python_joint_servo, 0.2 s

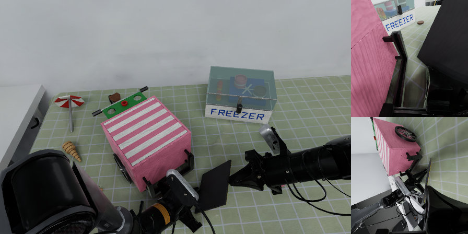R joints 6 92 -36 74 54 -38, 250 -105 115, 11 81 -58, -18 -55 -81, 0. L joints -54 121 -31 -9 -57 9, 265 -18 11, 59 -62 -52, -78 -61 -15, 0. Camera 17 9 606, 66 3 -75, 0 -100 -5
right.servo_j([0.103, 1.614, -0.627, 1.291, 0.939, -0.667])
right.gripper.move(0.000)
left.servo_j([-0.938, 2.109, -0.541, -0.159, -0.988, 0.160])
left.gripper.move(0.000)

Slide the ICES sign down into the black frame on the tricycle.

right.servo_j([0.103, 1.658, -0.594, 1.382, 0.985, -0.781])
left.servo_j([-0.946, 2.112, -0.543, -0.131, -0.976, 0.158])
